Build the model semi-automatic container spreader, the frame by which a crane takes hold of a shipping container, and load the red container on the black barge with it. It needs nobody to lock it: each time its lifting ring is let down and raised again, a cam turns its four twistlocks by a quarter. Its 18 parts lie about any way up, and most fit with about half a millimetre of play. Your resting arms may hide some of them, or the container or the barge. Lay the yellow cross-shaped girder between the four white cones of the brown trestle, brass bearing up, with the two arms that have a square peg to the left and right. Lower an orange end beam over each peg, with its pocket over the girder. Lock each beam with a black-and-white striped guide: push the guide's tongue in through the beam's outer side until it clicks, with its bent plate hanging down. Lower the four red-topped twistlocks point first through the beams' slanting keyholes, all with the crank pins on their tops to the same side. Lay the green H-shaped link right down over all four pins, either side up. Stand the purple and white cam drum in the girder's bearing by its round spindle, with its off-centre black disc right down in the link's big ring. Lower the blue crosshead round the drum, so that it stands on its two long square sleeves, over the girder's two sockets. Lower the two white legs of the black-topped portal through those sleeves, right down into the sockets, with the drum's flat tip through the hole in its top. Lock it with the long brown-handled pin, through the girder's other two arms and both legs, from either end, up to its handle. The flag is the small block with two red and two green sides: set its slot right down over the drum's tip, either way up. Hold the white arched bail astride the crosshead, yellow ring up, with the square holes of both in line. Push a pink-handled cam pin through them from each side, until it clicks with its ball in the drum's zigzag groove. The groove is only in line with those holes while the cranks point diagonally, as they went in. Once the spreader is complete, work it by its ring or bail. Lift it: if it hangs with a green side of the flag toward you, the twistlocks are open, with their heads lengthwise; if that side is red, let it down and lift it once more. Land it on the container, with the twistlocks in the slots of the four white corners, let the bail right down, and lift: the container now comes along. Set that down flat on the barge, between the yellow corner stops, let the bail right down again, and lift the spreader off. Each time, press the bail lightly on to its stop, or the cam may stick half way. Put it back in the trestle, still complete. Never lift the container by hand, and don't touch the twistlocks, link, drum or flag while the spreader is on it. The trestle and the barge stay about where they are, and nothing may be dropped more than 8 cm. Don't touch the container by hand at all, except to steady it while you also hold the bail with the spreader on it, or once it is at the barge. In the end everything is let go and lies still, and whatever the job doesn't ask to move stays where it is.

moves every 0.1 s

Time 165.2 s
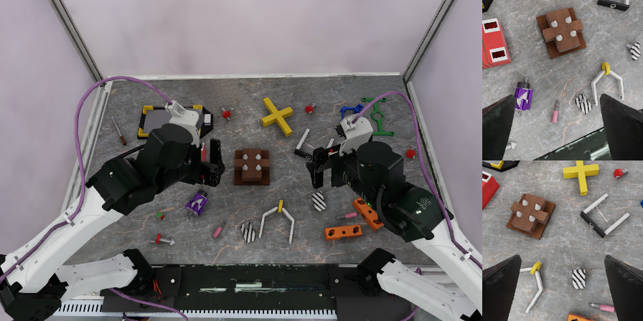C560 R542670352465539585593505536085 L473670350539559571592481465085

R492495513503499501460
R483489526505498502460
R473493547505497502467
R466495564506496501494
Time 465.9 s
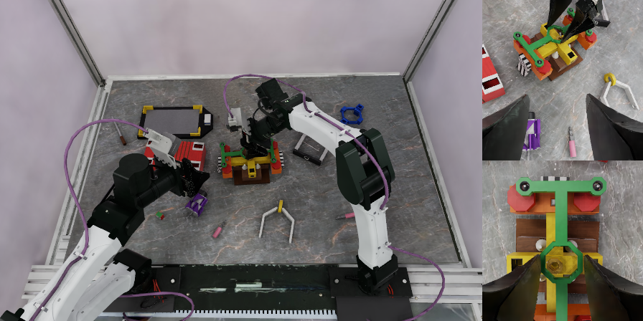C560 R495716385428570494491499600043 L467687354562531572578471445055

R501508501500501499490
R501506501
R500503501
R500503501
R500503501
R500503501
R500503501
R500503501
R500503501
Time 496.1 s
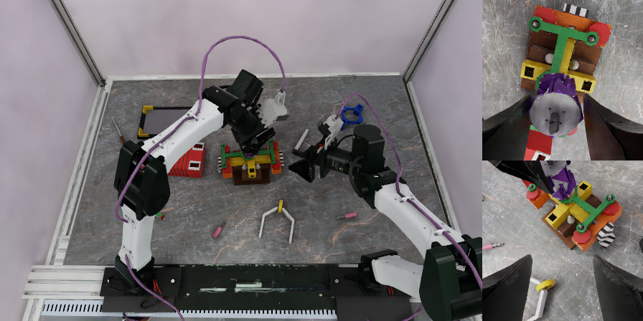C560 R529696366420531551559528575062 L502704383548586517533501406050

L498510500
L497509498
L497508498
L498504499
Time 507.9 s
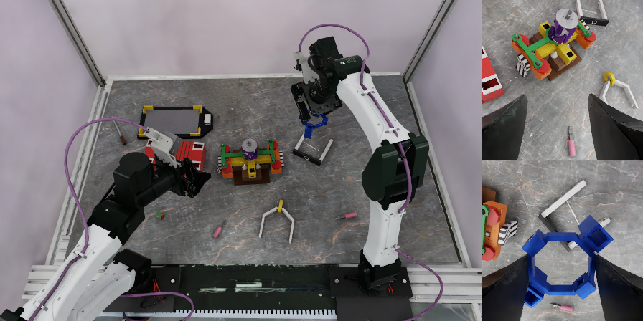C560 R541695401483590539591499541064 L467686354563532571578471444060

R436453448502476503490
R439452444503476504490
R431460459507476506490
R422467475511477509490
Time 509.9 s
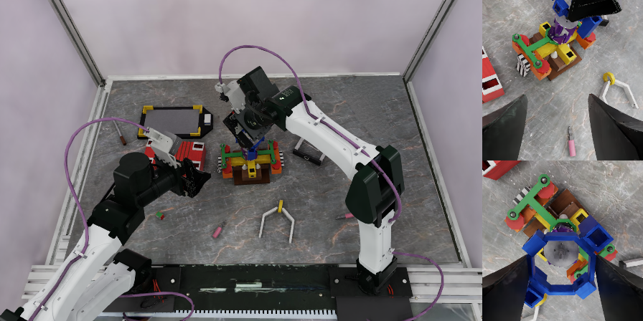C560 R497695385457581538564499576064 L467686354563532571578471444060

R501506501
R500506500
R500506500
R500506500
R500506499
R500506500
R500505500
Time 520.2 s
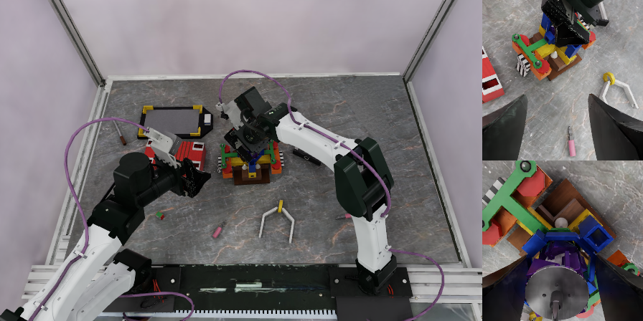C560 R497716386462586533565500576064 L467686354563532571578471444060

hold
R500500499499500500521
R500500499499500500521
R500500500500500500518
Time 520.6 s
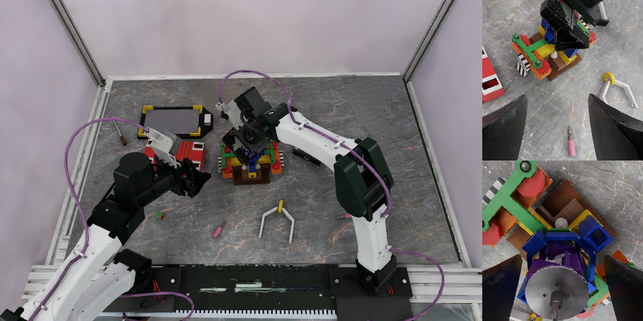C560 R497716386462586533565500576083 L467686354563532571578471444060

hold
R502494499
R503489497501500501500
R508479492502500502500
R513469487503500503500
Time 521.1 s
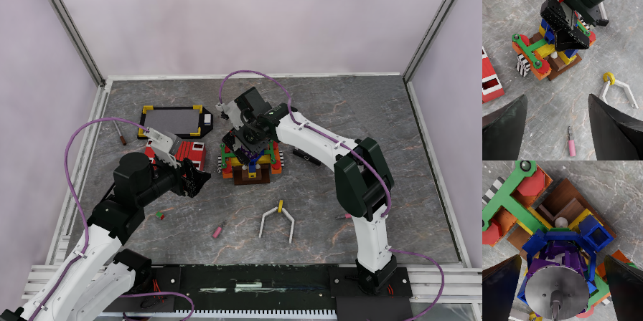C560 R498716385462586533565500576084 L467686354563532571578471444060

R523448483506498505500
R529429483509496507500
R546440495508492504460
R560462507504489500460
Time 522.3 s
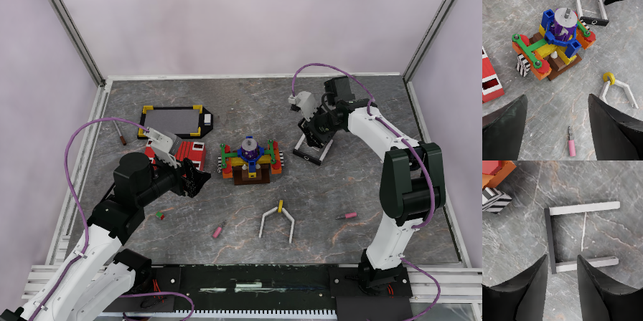C560 R545718394456583535557496582028 L467686354563532571578471444060

R503527490496495502500
R499511494498496502500
R497502499500497502500
R496501499500497502500
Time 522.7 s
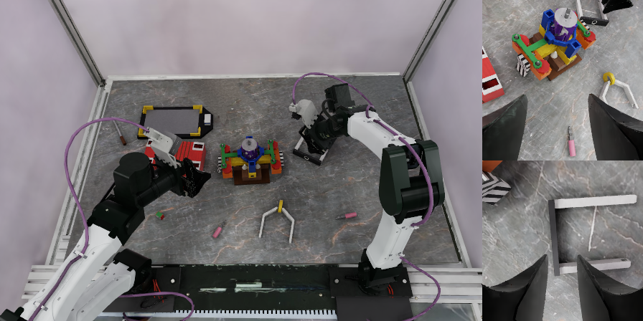C560 R546723393455583532555497583028 L467686354563532571578471444060

R496501498500497502500
R496501498499497502500
R497502497
R498502497
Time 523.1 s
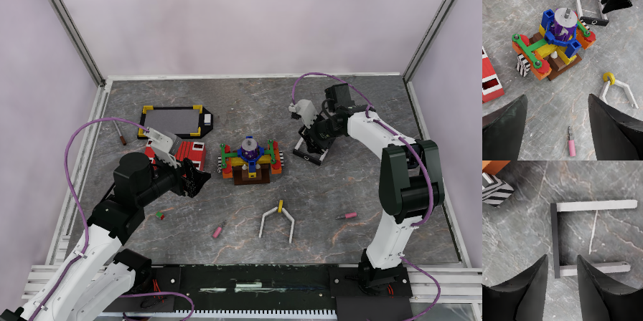C560 R545723393454583532554497584028 L467686354563532571578471444060

R500502498
R500501498
R501501498
hold
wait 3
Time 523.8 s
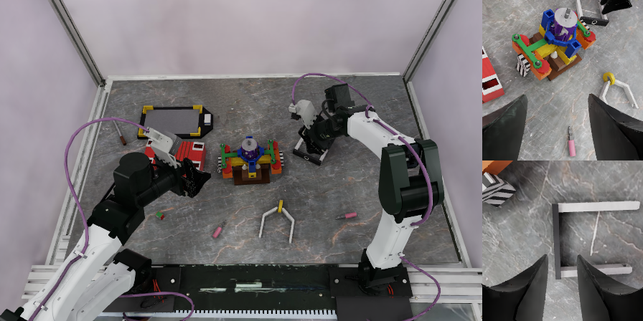C560 R545723393453582531553498585028 L467686354563532571578471444060

R496506500498500500500
R490511501496500500500
R487516502495500500500
R486515505495500500500
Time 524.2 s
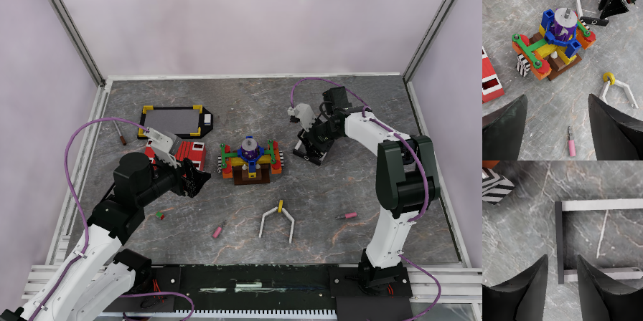C560 R545728392454585526553503585028 L467686354563532571578471444060

R484510508497500501500
R483505510499500501500
R485504509499500501500
R486502508
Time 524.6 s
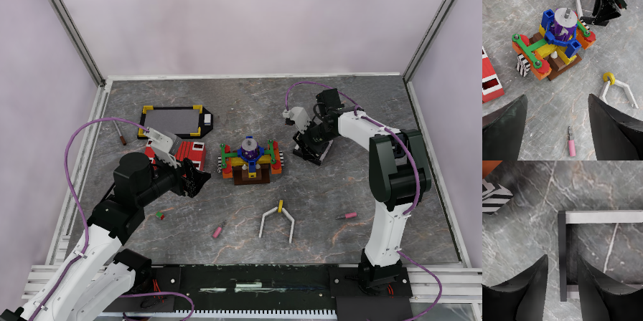C560 R543733392454586522552506585028 L467686354563532571578471444060

R487501509
R488500508501500501500
R487500509501499501500
R488497510
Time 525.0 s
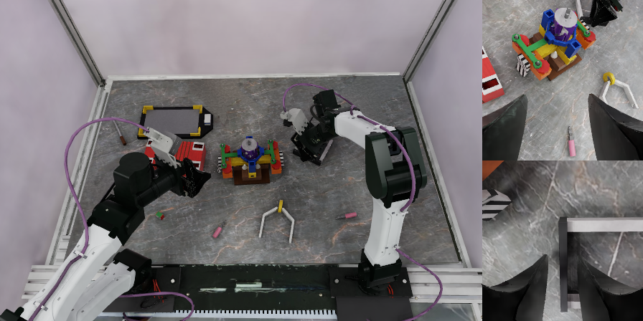C560 R542735392454586520551508585028 L467686354563532571578471444060

R488497509
R489497508
R489496507
R490495508
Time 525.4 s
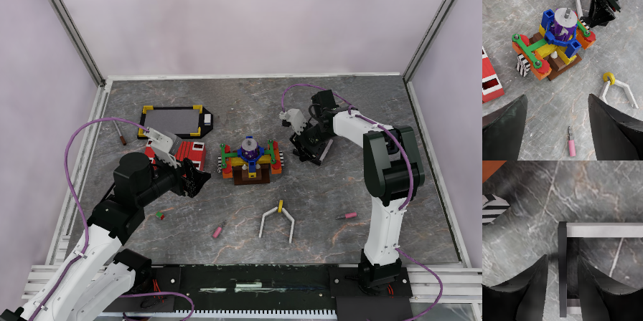C560 R541736393454587519551508586028 L467686354563532571578471444060

R490494508
R490494508
R491495507
R491495507
R492495506
R494495506
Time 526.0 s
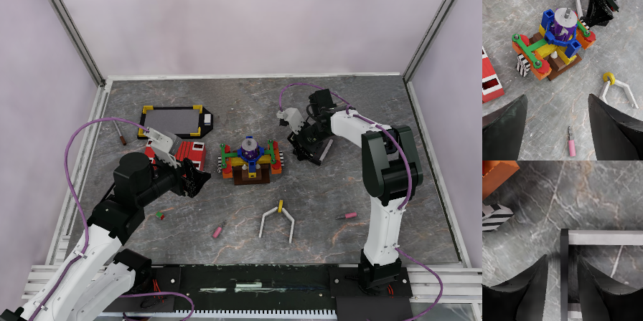C560 R539736394453586520550507586028 L467686354563532571578471444060

R497496505
R500498503
hold
hold
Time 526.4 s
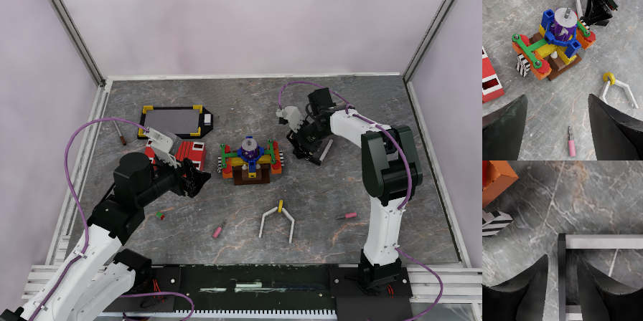C560 R538735395453586521551507586028 L467686354563532571578471444060

hold
R501500500499500500472
R501500500499500500472
R501500500499500500483
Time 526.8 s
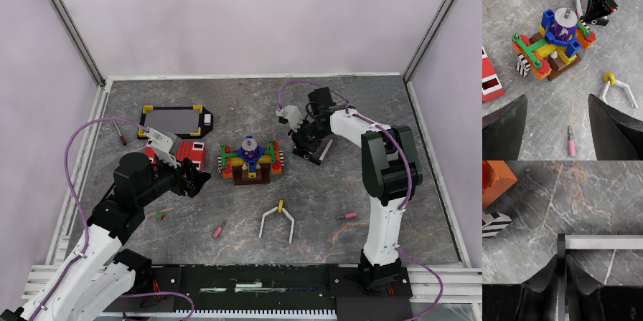C560 R538735395453585522551506586007 L467686354563532571578471444060

R501501498499500499494
R502502497499500499494
R501501498499500499494
R501501497
R501501498
R501501498
R501501498
R501501498
R501501498
R501501498
R501501498
R501501498
R501501498
R501501498
R501501498
R501501499
R502493493496501499494 L501489510500495497500
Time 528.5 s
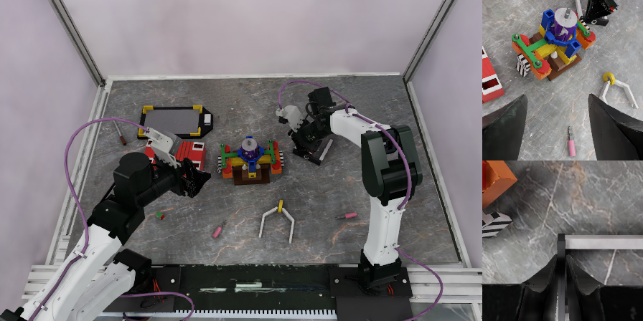C560 R538735395453586521551507586007 L467686354563532571578471444060

R503486488493503499494 L503478519501490494500
R496465495493509502494 L508464533500484490500
R488446505495516506494 L513448543501480486500
R470424527501526515494 L520439553501476483500
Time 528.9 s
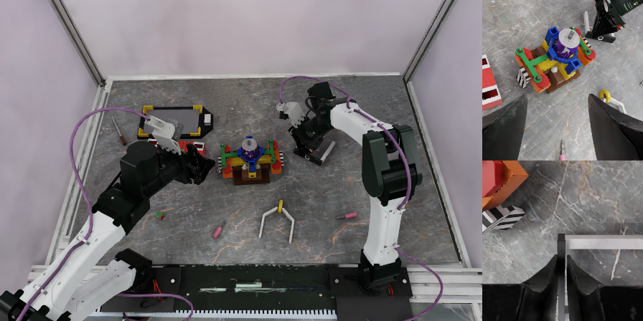C560 R537728394454587517558514581007 L471680362556531576582465454060

R454411545507534522494 L524436558501473480500
R445404545506538528494 L529436558502472478500
R442400541504538532494 L532438558503472476500
R443396534502536535494 L533446552503474476500
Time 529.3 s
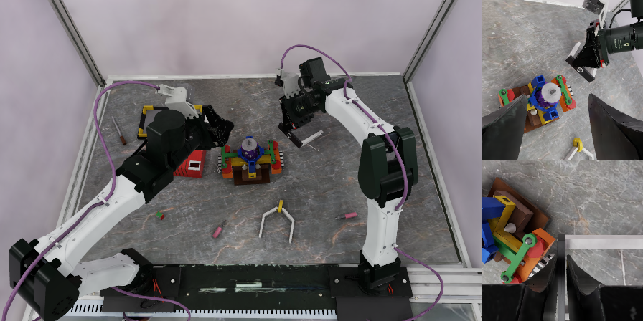C560 R523708404447578534577527558007 L483665378544525587583452472060

R445393530501534537494 L533453547503476477500
R447390523499531539494 L528466535502481482500
R448387518499528541494 L523476526501486487500
R453388513499523540494 L511483516501490491500
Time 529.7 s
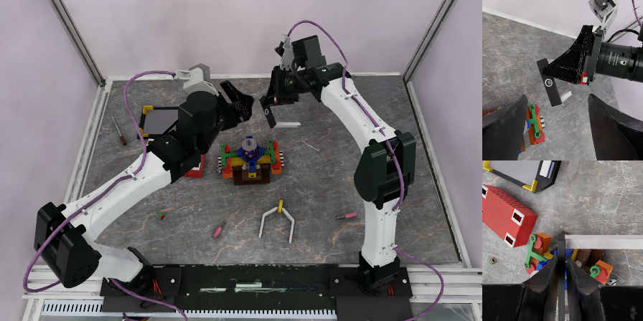C560 R508685410439563547579553532007 L494658387534520592579441484060

R457391508499519539494 L503486510501493494500
R468406503501513532494 L498488506502495496500
R475421500503509526494 L497489504502496497500
R485443499504505518494 L498491504502497497500
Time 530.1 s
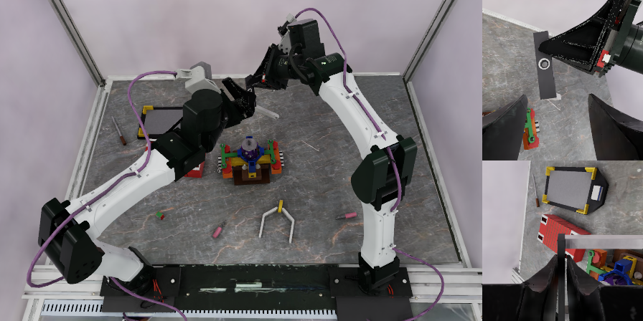C560 R499667411433552554568572516007 L495658388531519593578439486060

R491455500506502513494 L499491503502497497500
R494459502509501510494 L499491503502498498500
R496461502510500508494 L500492502
R496462502511499507494 L500496502
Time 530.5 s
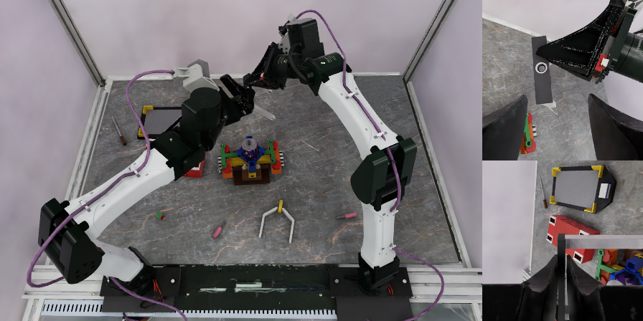C560 R498666410433551554566574512007 L494655389530517594577438487060

R496462502511499507494
R496464502511499507494 L501503500
R497470501509499506494 L501503500
R498477501508499504494 L500502500
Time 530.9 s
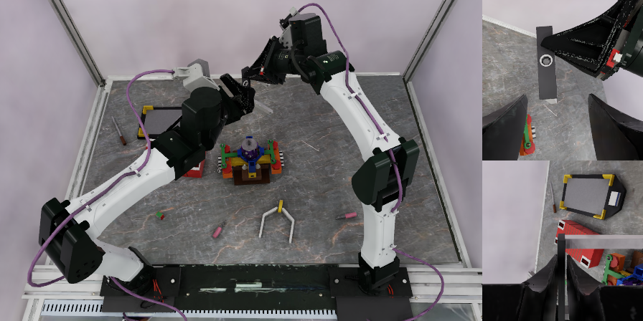C560 R497659411430544556562576517007 L494655389529516594577437487060

R499485501505499502494
R500495501
R500502502 L501502499
R500507501
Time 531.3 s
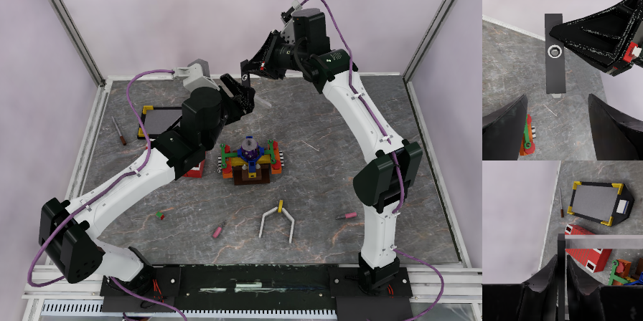C560 R497655411429540558560577521007 L494655389529517594577437487060

R501508501
R501508501
R501508501
R501508501
R500508501
R501507501
R501507501
R501507501 L499500508500499500500
R500507501 L499498515501497501500
R500507501 L499497520501497501500
R500506501 L497492517502497500500
R500505501 L495490516502497500500
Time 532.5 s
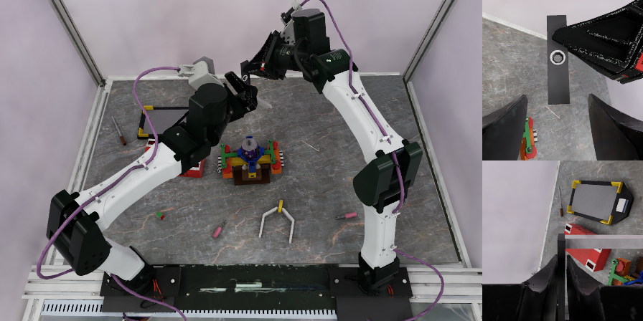C560 R497655411429540558560577521007 L496658393528519594578439489060

R500505501 L496491513502497500500
R500505501 L497492512
R500504502 L496496513
R500504502 L495496513501497501500
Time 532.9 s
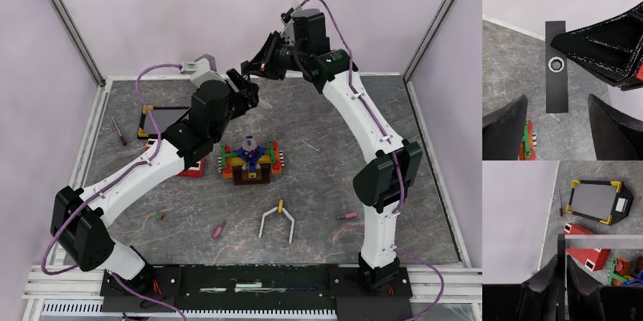C560 R497655411429541557561577520007 L496658395527519594578439490060

R500504501 L496493514502497501500
R500502501 L496491513502498500500
L496492512
L494492510
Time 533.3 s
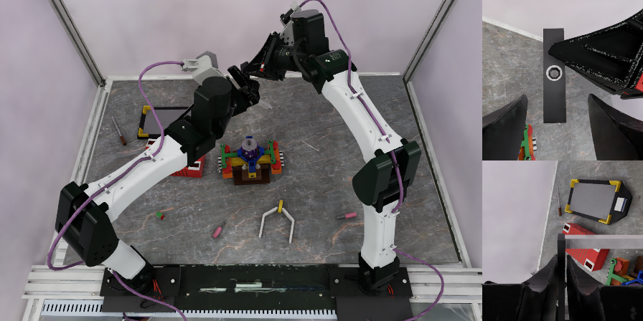C560 R497656411429541557561577520007 L497658398526519595579439491060

L495492508
L495491506
L495491505
L495491505
L496491505
L496492504
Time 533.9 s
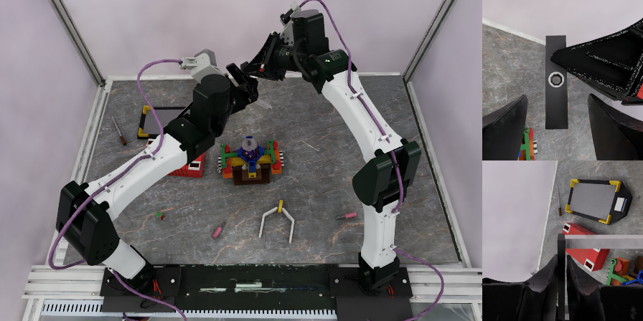C560 R497656411429541557561577520007 L496657399525518595579439491060

L498494502
hold
hold
hold
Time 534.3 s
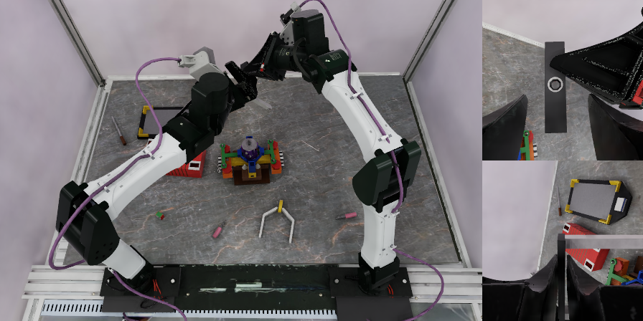C560 R497656411429541557561577520007 L495656400525517595579439491060

L500500500500499500460
L500500500500499500460
L500500500500499500460
L501500500500500500486
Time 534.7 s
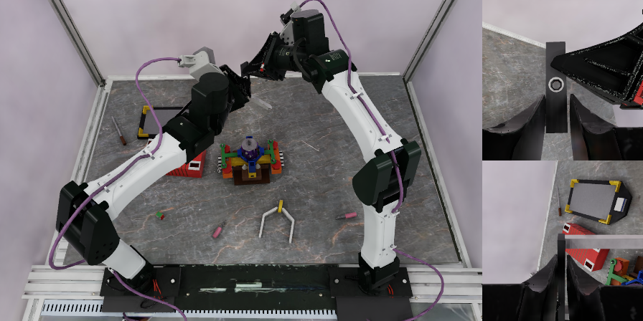C560 R497656411429541557561577520007 L495656400525518595579439491022

L501500499500500500488
L501500499500500500488
L501500499500500500488
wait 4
R500501500500500500514 L501500499
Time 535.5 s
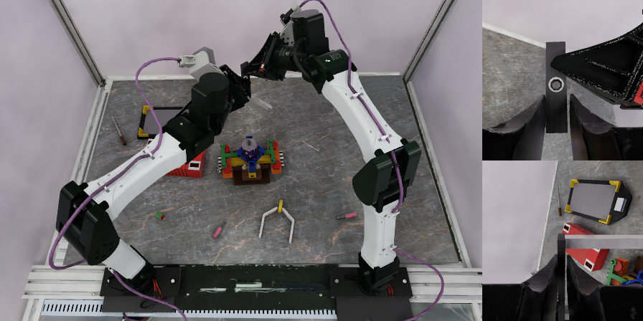C560 R497656411429541557561577520008 L495656400525518595579439491022

R500502500499500500513 L502500499
R501504499499500500512
R501504498
R506503494498500499500
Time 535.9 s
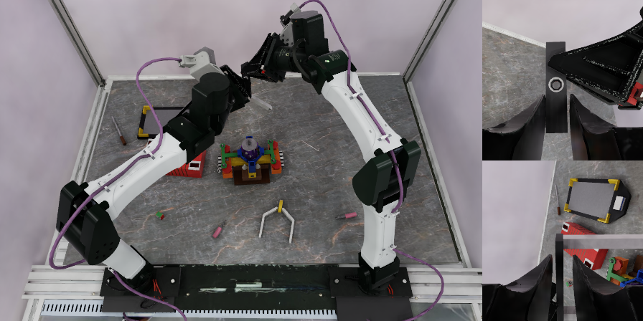C560 R497657411429542557561577519020 L495656400525518595579439491022

R512499490498499499500
R520482485504498501500 L498505499498499502490
R527468480508497502500 L496510497496499504490
R538466475516495502540 L495518493492497510490
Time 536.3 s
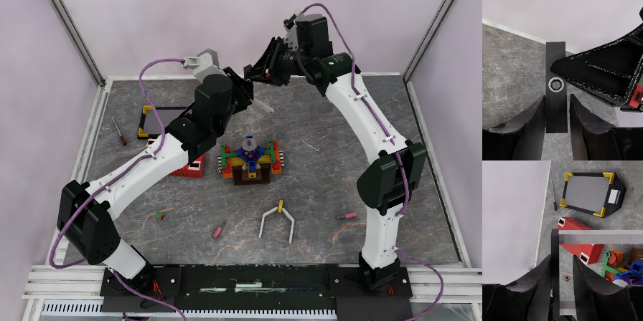C560 R500659409429544555562576518020 L497657399526519595579440490022

R545466474524493503540 L493525490488495515490
R541489476530490502529 L496534480484493526490
R531506483534487501500 L498543470480493534490
R523524483536486499500 L496540461480493542490
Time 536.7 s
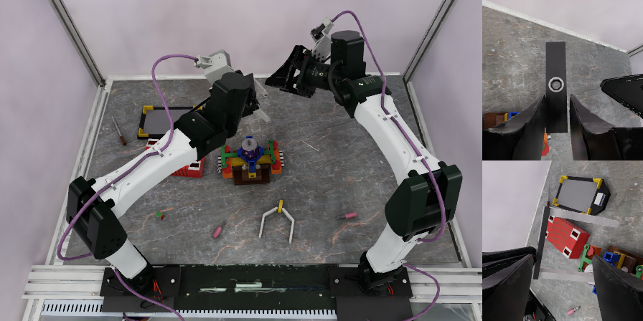C560 R516662401427534559561571535060 L500662394517533593589455500022

R520535481536485498500 L490535457482493546490
R522538470537486497500 L488531460489494541490
R524532463539487498500 L489530465495495534490
R523527453541487497500 L488534477499496522490
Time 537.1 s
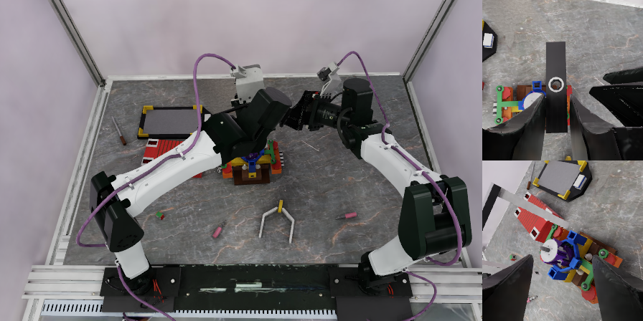C560 R524685390422526558560560554060 L505667382505543590599484502022

R521526448541487497500 L490534490502496511490
R518525446537489496500 L483539496500496509490
R516526446532490496500 L479536495499497507490
R512522453523492497500 L482518495500497504490
